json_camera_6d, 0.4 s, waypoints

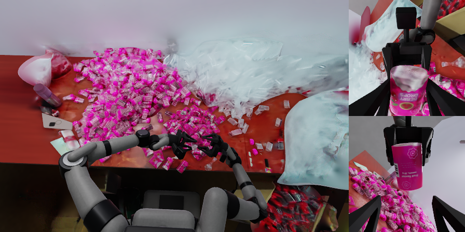R 141 137 946, -94 -24 -24, 31 -87 -38, 64. L 91 139 898, 92 22 33, -34 86 38, 42. Camera 1138, -1 -44 -90
{"right": {"position": [0.141, 0.137, 0.946], "rotation": [0.115, 0.432, -0.894, 0.312, -0.871, -0.380], "gripper": 0.064}, "left": {"position": [0.091, 0.139, 0.898], "rotation": [0.196, 0.463, -0.865, -0.342, 0.859, 0.382], "gripper": 0.042}}

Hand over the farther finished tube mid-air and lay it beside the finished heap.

{"right": {"position": [0.092, 0.127, 0.926], "rotation": [0.125, 0.435, -0.892, 0.336, -0.864, -0.375], "gripper": 0.064}, "left": {"position": [0.091, 0.138, 0.898], "rotation": [0.196, 0.463, -0.864, -0.341, 0.859, 0.382], "gripper": 0.031}}
